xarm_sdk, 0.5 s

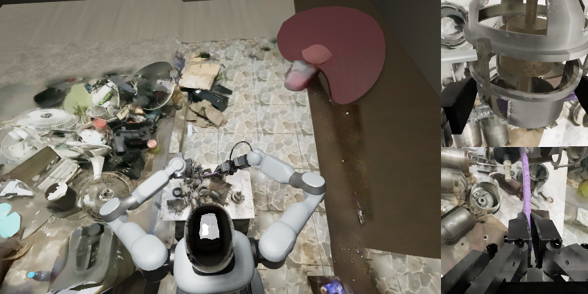R 522 -40 189, 9 73 -68, 94 16 29, 6. L 527 83 180, 28 -29 -92, 12 -94 33, 82. Camera -122 -29 1506, 53 -3 -85, -8 -100 -2
right.set_servo_cartesian([522.5, -40.1, 189.3, 157.1, -42.3, 115.3])
right.set_gripper_position(50)
left.set_servo_cartesian([527.0, 82.7, 179.9, 160.3, -13.2, 11.9])
left.set_gripper_position(709)

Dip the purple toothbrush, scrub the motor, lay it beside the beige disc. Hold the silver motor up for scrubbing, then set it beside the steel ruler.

right.set_servo_cartesian([530.0, -64.7, 190.6, 156.7, -42.4, 115.3])
right.set_gripper_position(0)
left.set_servo_cartesian([527.1, 82.7, 179.9, 160.2, -13.1, 12.0])
left.set_gripper_position(350)
